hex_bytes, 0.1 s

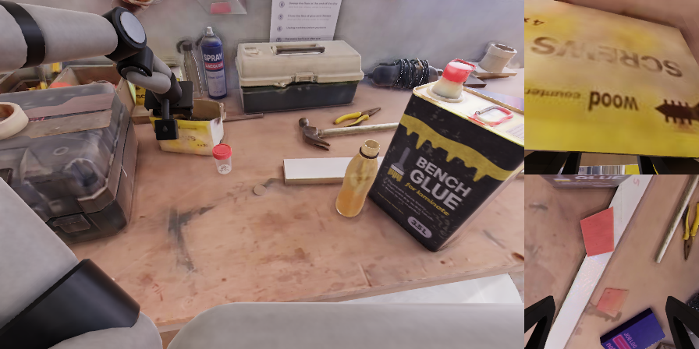R 449 118 407, -20 98 9, -48 -18 86, 89. L -204 360 560, -2 89 45, -100 1 -6, 41. Base. Camera 439, 0 71 70, 100 0 0

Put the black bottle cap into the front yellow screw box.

8008008008008008000307DC8057A07F8818806894800800800
